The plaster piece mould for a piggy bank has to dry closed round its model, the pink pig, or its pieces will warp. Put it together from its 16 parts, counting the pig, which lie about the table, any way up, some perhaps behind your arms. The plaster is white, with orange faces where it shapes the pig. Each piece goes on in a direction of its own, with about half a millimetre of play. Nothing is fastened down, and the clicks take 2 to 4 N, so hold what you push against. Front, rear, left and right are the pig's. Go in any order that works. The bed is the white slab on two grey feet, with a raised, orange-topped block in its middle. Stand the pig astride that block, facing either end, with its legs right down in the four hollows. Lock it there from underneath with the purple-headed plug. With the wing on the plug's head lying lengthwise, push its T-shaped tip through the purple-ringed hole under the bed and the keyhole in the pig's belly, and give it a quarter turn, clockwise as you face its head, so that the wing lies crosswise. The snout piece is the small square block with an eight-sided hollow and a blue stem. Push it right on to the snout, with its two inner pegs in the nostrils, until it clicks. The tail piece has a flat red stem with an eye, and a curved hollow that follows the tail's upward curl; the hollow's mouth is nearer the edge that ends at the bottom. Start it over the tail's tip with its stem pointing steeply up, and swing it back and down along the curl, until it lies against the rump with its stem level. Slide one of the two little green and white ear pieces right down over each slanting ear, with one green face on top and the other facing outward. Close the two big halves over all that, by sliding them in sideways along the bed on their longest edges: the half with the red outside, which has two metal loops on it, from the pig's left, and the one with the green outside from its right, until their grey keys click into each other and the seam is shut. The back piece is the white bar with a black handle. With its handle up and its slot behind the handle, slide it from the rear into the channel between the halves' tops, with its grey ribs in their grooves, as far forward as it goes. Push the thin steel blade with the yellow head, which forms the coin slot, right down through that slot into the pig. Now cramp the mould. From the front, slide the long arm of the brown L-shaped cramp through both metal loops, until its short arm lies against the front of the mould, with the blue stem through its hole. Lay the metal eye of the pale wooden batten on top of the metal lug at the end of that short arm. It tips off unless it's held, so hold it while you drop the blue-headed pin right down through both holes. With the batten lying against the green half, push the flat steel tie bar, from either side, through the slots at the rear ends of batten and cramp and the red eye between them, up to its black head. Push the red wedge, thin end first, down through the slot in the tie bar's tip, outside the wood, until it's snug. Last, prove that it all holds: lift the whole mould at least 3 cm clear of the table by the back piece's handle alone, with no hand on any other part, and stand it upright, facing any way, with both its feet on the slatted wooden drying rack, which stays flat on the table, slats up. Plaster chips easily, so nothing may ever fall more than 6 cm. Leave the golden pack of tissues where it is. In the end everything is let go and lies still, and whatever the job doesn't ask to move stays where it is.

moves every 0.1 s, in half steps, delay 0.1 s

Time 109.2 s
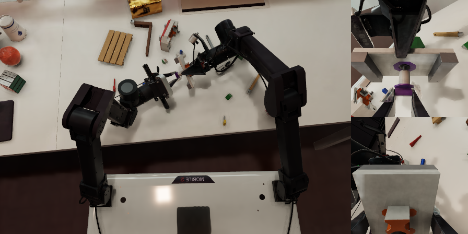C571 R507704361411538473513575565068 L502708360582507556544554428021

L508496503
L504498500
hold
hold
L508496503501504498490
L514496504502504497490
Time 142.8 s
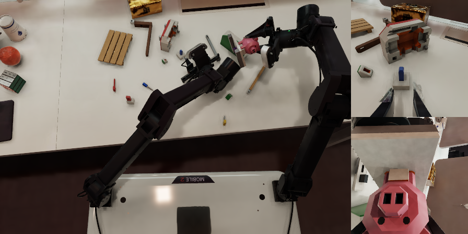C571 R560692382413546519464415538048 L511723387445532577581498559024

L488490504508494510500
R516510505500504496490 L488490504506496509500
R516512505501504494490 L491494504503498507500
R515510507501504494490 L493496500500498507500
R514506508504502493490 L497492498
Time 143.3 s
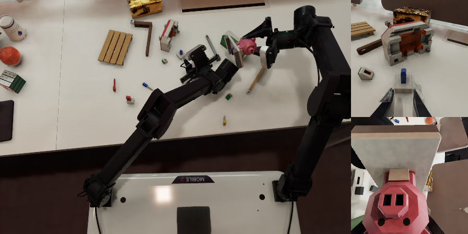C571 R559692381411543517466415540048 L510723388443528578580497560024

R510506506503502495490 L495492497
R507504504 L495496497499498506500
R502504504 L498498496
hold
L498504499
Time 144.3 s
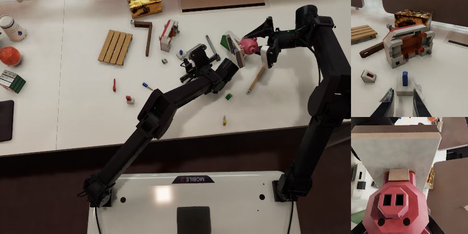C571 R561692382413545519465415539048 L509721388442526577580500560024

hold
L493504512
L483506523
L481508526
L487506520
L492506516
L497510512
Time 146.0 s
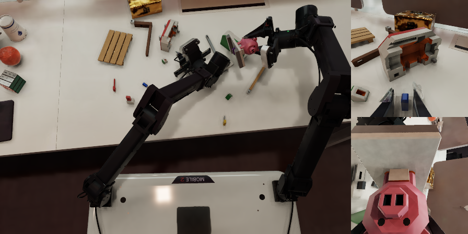C571 R561692382413545519465415539048 L504723396441526577579499561024

L502504501
hold
hold
hold
hold
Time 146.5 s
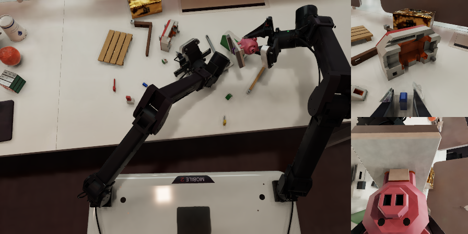C571 R561692382413545519465415539048 L504724396442526577580499560024

L500500500500500500475
L500500500500500500475
L500500500500500500488
L500498500500500500493
L500500500500500500493
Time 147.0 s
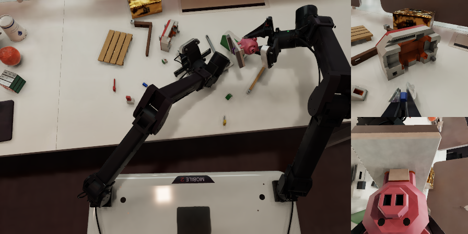C571 R561692382413545519465415539048 L504724396442527577580499560007

L500500500500500500493
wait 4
L502482504502500497493
L507464507505502496493
L521444485506510494493
L533430462507520493493
L535448440506524494493
L525474430504524498493
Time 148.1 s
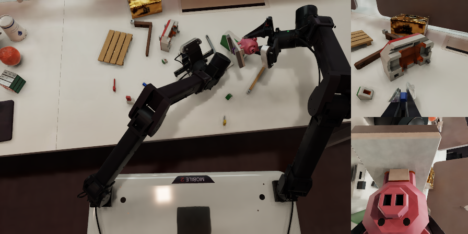C571 R561692382413545519465415539048 L508716389451527583585496552007

L511494429500522500493
L501494437500518500493
L499488445503516499493
L497490456503512499493
L499492464503510499493
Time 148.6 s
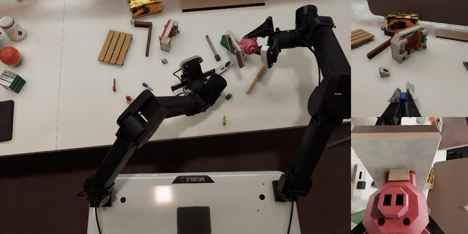C571 R561692382413545519465415539048 L507717372463527589592500539007

L502492482503506499493
L503500492
L500508496
L501512494501502498493
L501514494
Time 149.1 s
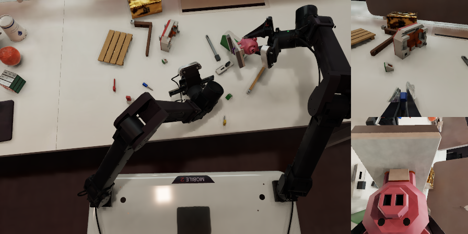C571 R561692382413545519465415539048 L507718370464526590593499537007

L501516494
L501516494500504500493
L503516495
L504512498
L504508498
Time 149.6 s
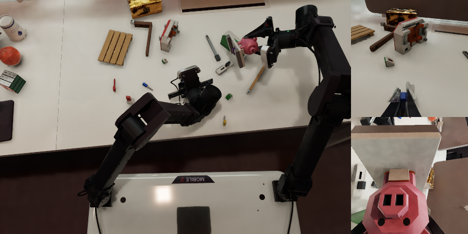C571 R561692382413545519465415539048 L506721369466526590593499536007

L503502499
hold
hold
hold
hold
hold
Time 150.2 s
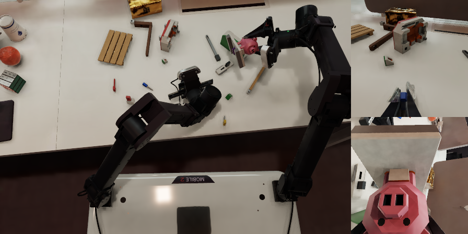C571 R561692382413545519465415539048 L507721369466526590594499535007

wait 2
L500506500
L500512500
L500512500
L500510500
L500508500
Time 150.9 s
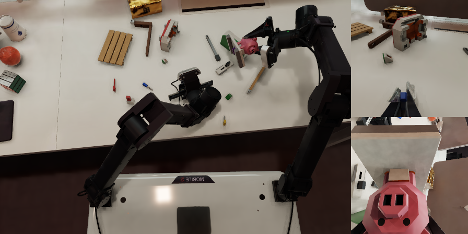C571 R561692382413545519465415539048 L507723369466526590594499535007

L500506500
hold
hold
hold
L500502500499500502515
L500502500499500502515
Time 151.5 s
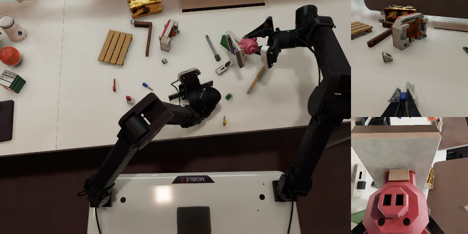C571 R561692382413545519465415539048 L507724369466526590594499535009

L498500499499500502512
hold
hold
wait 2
L504496490
L507492478
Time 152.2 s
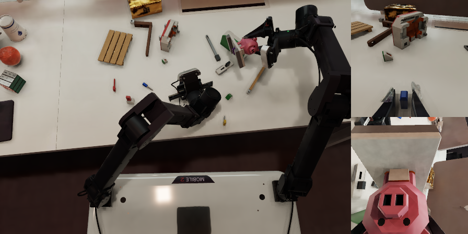C571 R561692382413545519465415539048 L507725368467527590594501534021

L507490474
L505488477
L502490482
L501492484
L501492487
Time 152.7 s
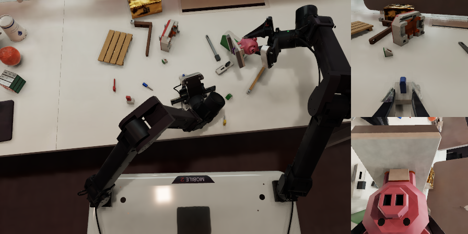C571 R561692382413545519465415539048 L509723363467527591594501534021

L501492487
L501490484
L499492490
L496494495
L496496500
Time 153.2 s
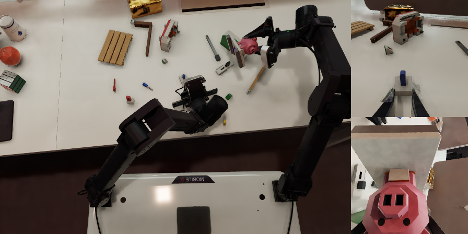C571 R561692382413545519465415539048 L511723361467527591594501534021

L496494500
L496494500
L496494500
L497496501
hold
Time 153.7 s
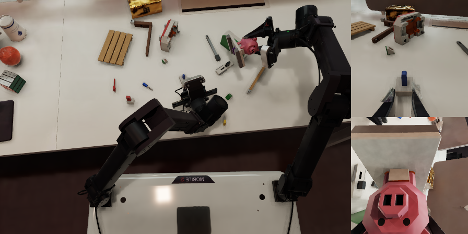C571 R561692382413545519465415539048 L510722361466526590594501535021

hold
hold
L500506500489502498500
L501516498479504496500
L504512498471504494500
L502506497468504492500
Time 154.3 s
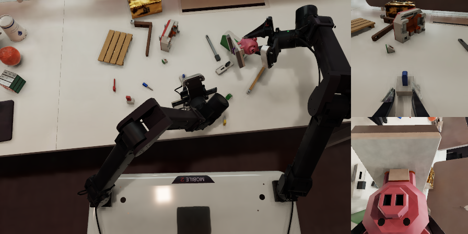C571 R561692382413545519465415539048 L510723361467535588594502534021

L499490497471500489500
L498480499476496485500
L498488496485498490500
L499502494490500496500
L500510496
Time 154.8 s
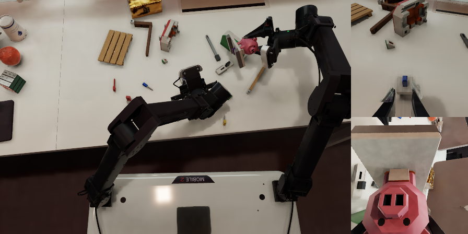C571 R561692382413545519465415539048 L510719361469549581593500536021

L502508497
L504506498
L503506499
L503506499
L501506498
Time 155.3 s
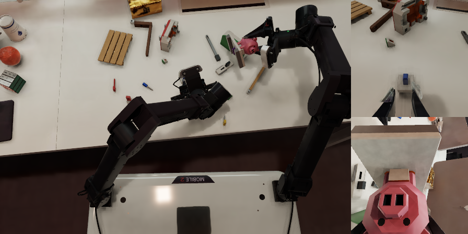C571 R561692382413545519465415539048 L510719361470550581594500535021

L500504500
hold
hold
hold
hold
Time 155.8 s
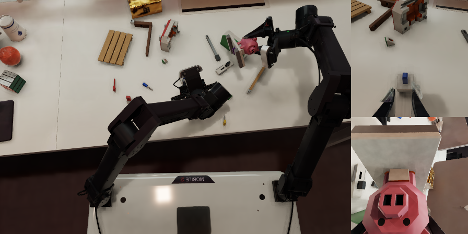C571 R561692382413545519465415539048 L510720361470551581594500535021

hold
L486492503489506503500
L474482505477512507500
L447454509471516505500
L432434511470518503500
L424428504471520501500
L423432494474522500500
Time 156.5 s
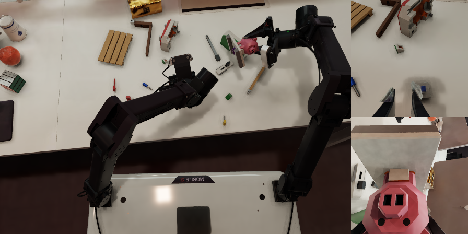C571 R561692382413545519465415539048 L497709363477566572597507525021

L426436482474524500500
L428436476475524499500
L428438464479526496500
L429440455480528494500
L432440450485528493500
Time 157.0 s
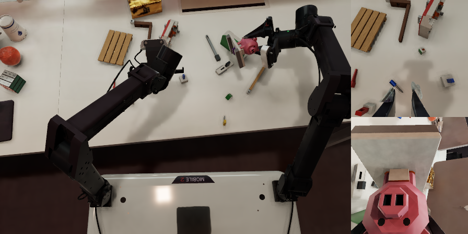C571 R561692382413545519465415539048 L479693358491578562600506507021

L436440448490526494500
L440442441493524493500
L443444436495524492500
L468468457497516493500
L493492481498510499500
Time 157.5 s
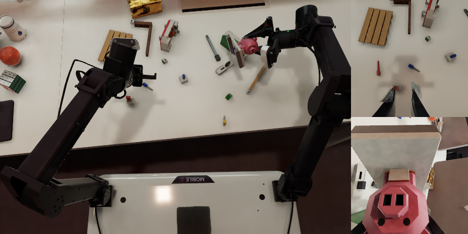C571 R561692382413545519465415539048 L464678346505581559600500492021

L507508497497506501500
L504504498
L503502499
hold
hold
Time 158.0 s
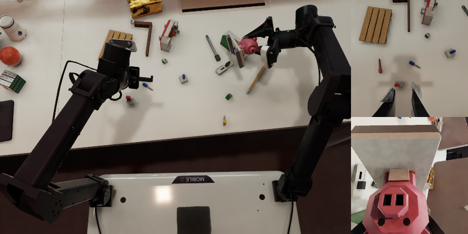C571 R561692382413545519465415539048 L465679345506582558599500490021

hold
hold
L486512484491508504500
L471528468480516509500
L451536458473516509500
L447534457473512509500
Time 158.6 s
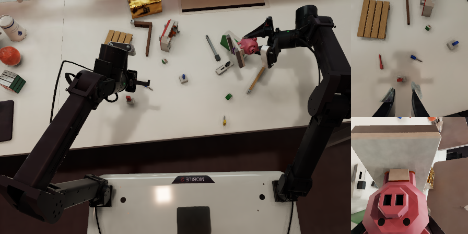C571 R561692382413545519465415539048 L459684340507588548598502482021

L451526462477510507500
L471516475486506503500
L479512477488506500500
L479510477488504500500
L476510474488504500500
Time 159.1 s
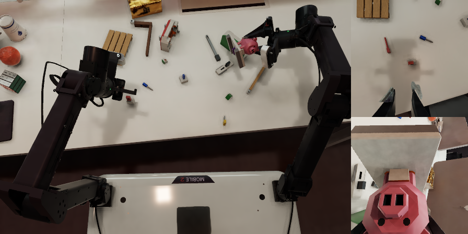C571 R561692382413545519465415539048 L452687336506592538598502478021

L482510477488504500500
L486508482491502499500
L489506484491502499500
L489506484491502499500
L489506484493502500500
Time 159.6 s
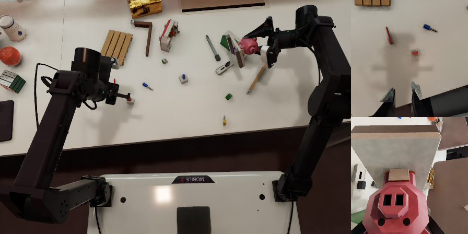C571 R561692382413545519465415539048 L448689332507594533597501477021

L490506486493502500500
L493506489494502499500
L496504491
L499502494
L499502494
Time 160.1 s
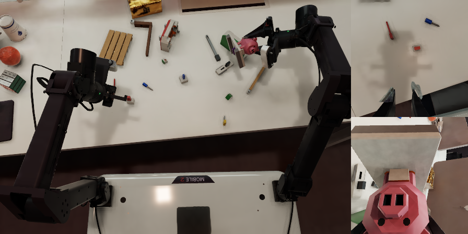C571 R561692382413545519465415539048 L447689331508595530597500476021

L500502496
L500502496
hold
hold
hold
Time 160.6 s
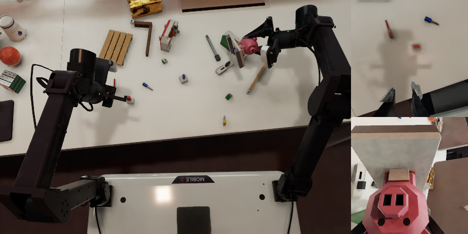C571 R561692382413545519465415539048 L447689330508595529597500475021

hold
L506504525501484506500
L513510551505470510500
L526514564509466513500
L537514566511470512500
L543514563510474511500
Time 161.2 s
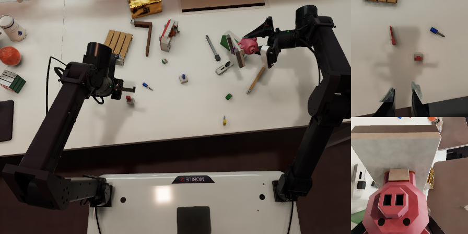C571 R561692382413545519465415539048 L452693339497595531599506491021

L527506540507482507500
L530506535511482505500
L541508540515480507500
L556516549516478508500
L533508535511484505500
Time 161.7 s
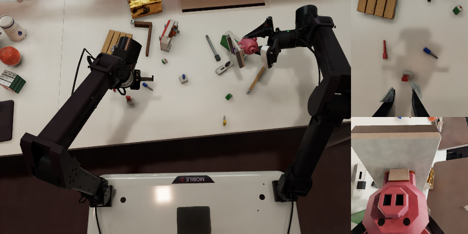C571 R561692382413545519465415539048 L463697349488593536599512504021

L534506528514484504500
L546508531517482506500
L565514536518480504500
L538506526515484502500
L536504522518484502500
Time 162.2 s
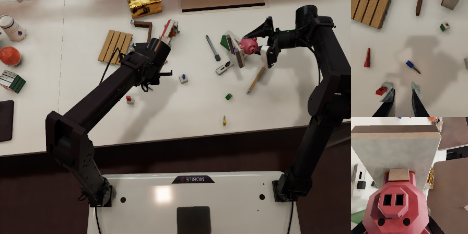C571 R561692382413545519465415539048 L475701354482589542598513514021

L550508522520484503500
L569516522522484502500
L542506517516488501500
L538502514519486500500
L550506515522484499500
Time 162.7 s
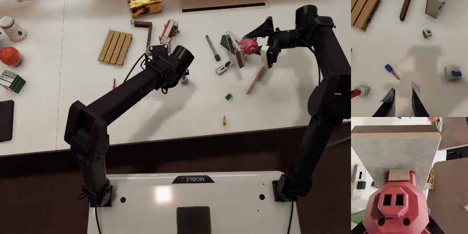C571 R561692382413545519465415539048 L486704357477584549596511525021

L571514511524486499500
L544506509517490499500
L541504507517492499500
L549506505520492498500
L559512499520494498500
